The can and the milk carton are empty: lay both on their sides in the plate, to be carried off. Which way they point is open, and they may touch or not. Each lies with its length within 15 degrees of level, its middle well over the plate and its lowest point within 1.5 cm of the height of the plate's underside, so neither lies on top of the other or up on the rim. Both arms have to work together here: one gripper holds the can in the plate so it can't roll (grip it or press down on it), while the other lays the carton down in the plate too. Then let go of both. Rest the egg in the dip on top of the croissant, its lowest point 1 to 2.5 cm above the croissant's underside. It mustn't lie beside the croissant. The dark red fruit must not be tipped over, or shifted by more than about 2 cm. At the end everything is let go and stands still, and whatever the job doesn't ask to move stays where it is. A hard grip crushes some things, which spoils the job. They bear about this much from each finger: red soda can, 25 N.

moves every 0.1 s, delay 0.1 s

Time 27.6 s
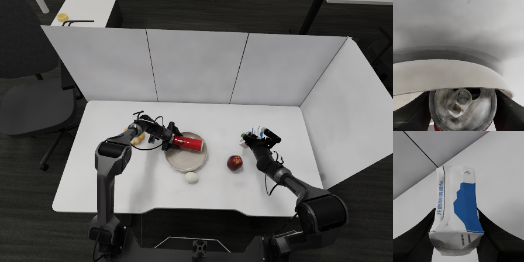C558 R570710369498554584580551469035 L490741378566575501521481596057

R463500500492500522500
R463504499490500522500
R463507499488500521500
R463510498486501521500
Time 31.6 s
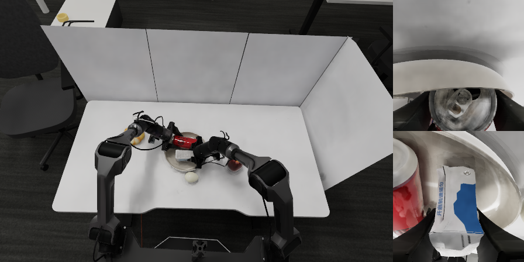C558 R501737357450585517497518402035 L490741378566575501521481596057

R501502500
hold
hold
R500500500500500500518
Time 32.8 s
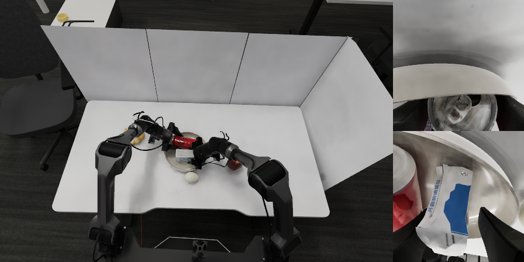C558 R502738356451585516497517402052 L490742378566575500521482596065

L499496502
L499496502
L499496503
R500494500 L497486502
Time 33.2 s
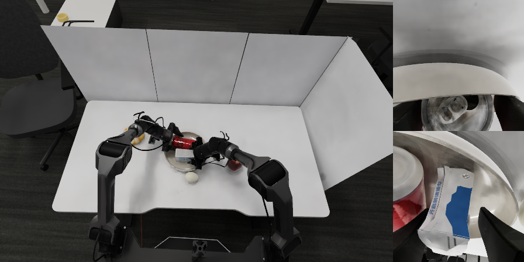C558 R502738356451585516497517402052 L490742377566575499522482596067

R501489499 L496477502
R502483499 L495463501
R502477499 L495449502
R502480499 L497452503503500498500
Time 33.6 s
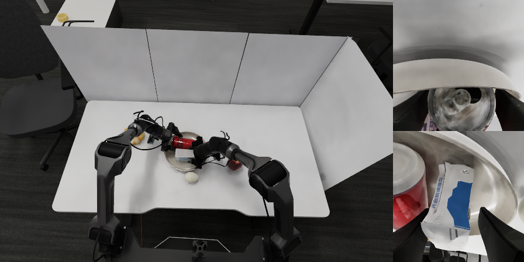C558 R502736356451585517497518402052 L489740377564577498522484596067

R502475499 L504448495505503502500
R502470499 L510444486507505507500
R505462501502501500500 L518446477511507511500
R508457503 L525451471514509512500
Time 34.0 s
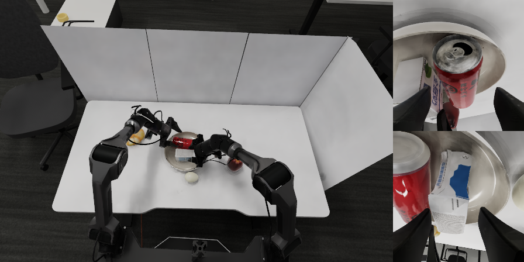C558 R502730356451585517497518402052 L489727375559581500525482595067

R514456505503502501500 L526464466515509513500
R518456507504503501500 L523474465515509513500
R514469505503502501500 L514481478511505508500
R515471505504503501500 L511487477511506508500
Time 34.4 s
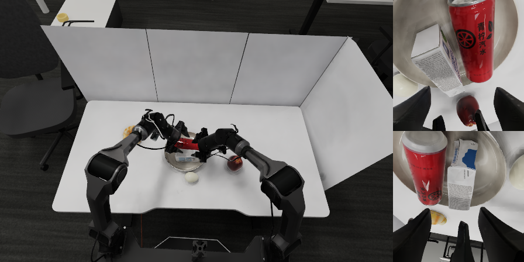C558 R506717357450584520495520402052 L496718362546589505540475588067

R518469505504503501500 L510491472512507509500
R516474504504503501500 L509491477510506506500
R518474503504503500500 L508492475510507506500
R521473502504503500500 L507495471511508506500
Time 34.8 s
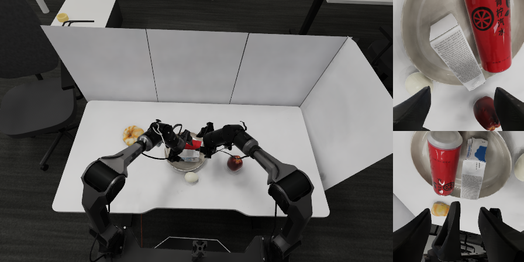C558 R511708359449582526492525404052 L499719353537592509550472582068

R518477502503503500500 L506494475510507505500
R520477501503503500500 L505496474509508505500
R520478501504503500500 L503496475509508504500
R520479500504503500500 L503497475509508504500
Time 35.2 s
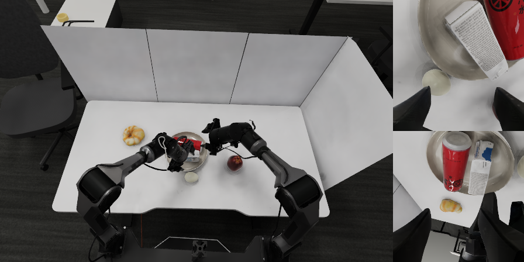C558 R516701360450581531488529405052 L499721343530594513560470574068

R514484500503503500500 L503494484507505502500
R512487499 L503493488507505500500
R511488499501502500500 L502493489506505499500
R511488499502502500500 L502494489506505499500
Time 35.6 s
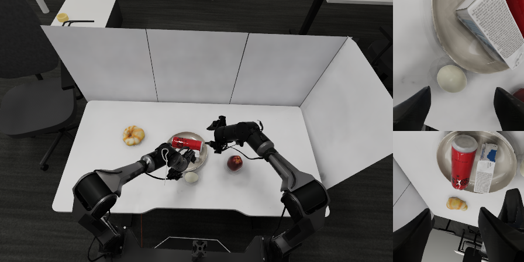C558 R520696361450579535485533407052 L499724336526595517567470568068

R510489498 L502493491505504499500
R509491498 L503492493505503499500
R509491499501502499500 L503491494505503499500
R508492499 L503492494504503499500
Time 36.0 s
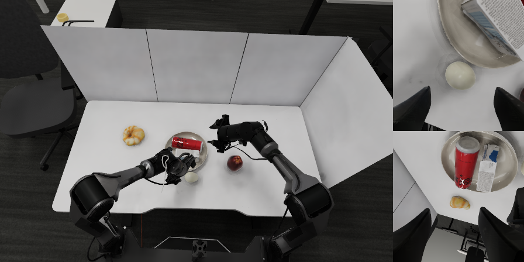C558 R523694360450578538484534407052 L498725333525595518571469564068

R508492499502502499500 L503492494504503499500
R507492499 L503492495504502498500
R506493499 L503491497504501497500
R504495500 L503490500503500497500
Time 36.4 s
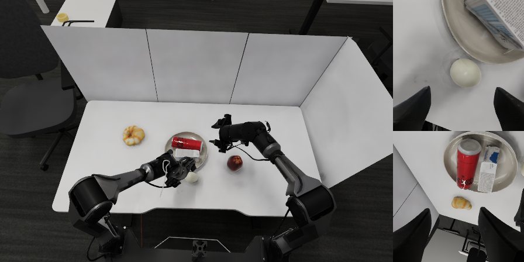C558 R524692360451578539483535408052 L498726330523595520573469561068

R503496499 L503489501502500497500
R503497499 L504489502502500497500
R503496500 L504489501502500497500
R502497500 L504489501502500497500
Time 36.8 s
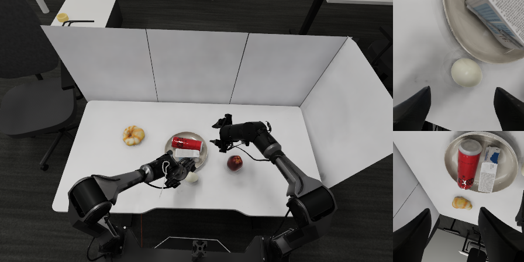C558 R525692360451578540483536408052 L498726330524595520573469560068

R502498500 L503490501502500497500
L503493501
L502496501
L501498501
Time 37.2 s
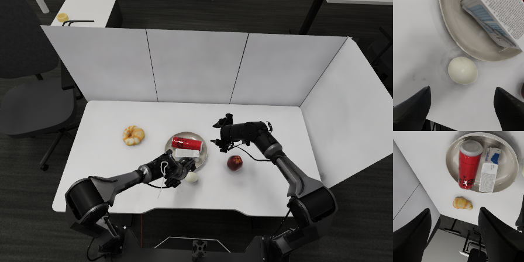C558 R525691360452578540482536408052 L498724330525594522573467560068

L502499501
hold
hold
hold
